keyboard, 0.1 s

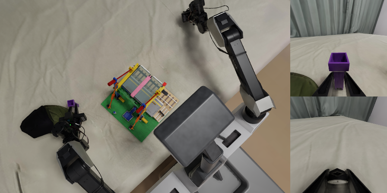R 240 1036 715, -22 64 74, 96 0 28, 33. L -356 1004 162, -18 43 88, 98 0 20, 19. Camera 1060, 0 98 21, 100 0 0

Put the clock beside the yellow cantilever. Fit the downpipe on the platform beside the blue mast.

R> a1 r4 s12 q1 x33 L> d7 r6 w1 k1 e2 j1 x19
